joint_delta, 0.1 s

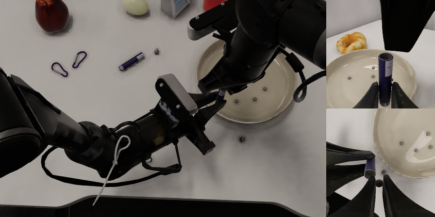R joints 38 100 -76 -1 64 2, 288 -90 164, 7 6 -100, 58 -82 -1, 7. L joints -56 119 -39 0 -62 2, 283 -69 106, 58 -77 -25, -80 -60 0, 12. Camera -9 -8 715, 41 5 -91, 7 -100 -2

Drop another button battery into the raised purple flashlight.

R512477516492493515493 L500500500500500500488
